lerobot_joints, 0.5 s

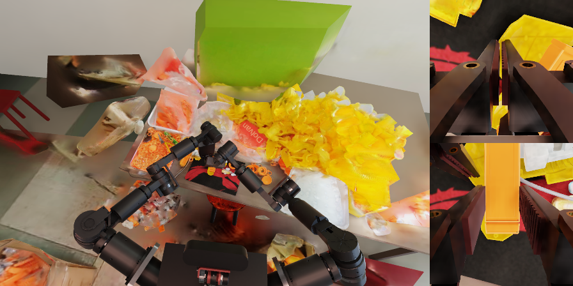R joints -32 101 72 -66 9 92 54, 536 57 64, 38 10 -92, -2 -99 -11, 31. L joints 5 100 -61 -21 -41 92 -69, 580 102 27, 0 0 -100, 40 -92 0, 2. Camera -108 8 1295, 55 4 -84, 10 -99 2
{"right_j1.pos": -32.0, "right_j2.pos": 100.6, "right_j3.pos": 71.5, "right_j4.pos": -65.8, "right_j5.pos": 9.2, "right_j6.pos": 92.0, "right_j7.pos": 53.9, "right_grip.pos": 36, "left_j1.pos": 5.4, "left_j2.pos": 100.4, "left_j3.pos": -61.0, "left_j4.pos": -20.9, "left_j5.pos": -40.6, "left_j6.pos": 91.7, "left_j7.pos": -69.1, "left_grip.pos": 2}

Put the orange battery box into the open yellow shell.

{"right_j1.pos": -31.7, "right_j2.pos": 100.5, "right_j3.pos": 70.7, "right_j4.pos": -64.5, "right_j5.pos": 9.4, "right_j6.pos": 90.9, "right_j7.pos": 55.9, "right_grip.pos": 28, "left_j1.pos": 5.4, "left_j2.pos": 100.5, "left_j3.pos": -61.0, "left_j4.pos": -20.5, "left_j5.pos": -40.6, "left_j6.pos": 91.5, "left_j7.pos": -69.0, "left_grip.pos": 0}
